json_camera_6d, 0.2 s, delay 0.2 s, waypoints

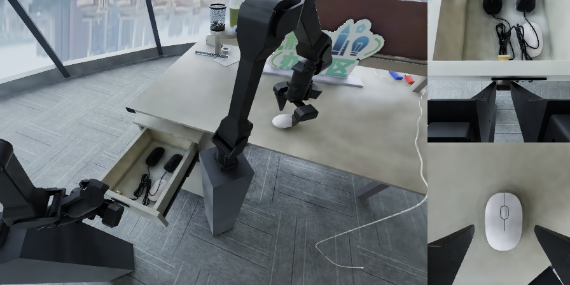R 278 -101 636, 7 63 78, 25 74 -62, 86. L -360 215 599, 17 19 97, 93 28 -22, 16. Camera 471, 0 -63 -78
{"right": {"position": [0.278, -0.101, 0.636], "rotation": [0.967, -0.233, 0.107, 0.248, 0.742, -0.622], "gripper": 0.086}, "left": {"position": [-0.360, 0.215, 0.599], "rotation": [0.316, -0.940, 0.132, 0.933, 0.282, -0.224], "gripper": 0.016}}

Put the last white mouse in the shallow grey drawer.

{"right": {"position": [0.278, -0.098, 0.640], "rotation": [0.967, -0.229, 0.112, 0.248, 0.744, -0.620], "gripper": 0.086}, "left": {"position": [-0.360, 0.215, 0.600], "rotation": [0.312, -0.941, 0.130, 0.935, 0.280, -0.219], "gripper": 0.000}}
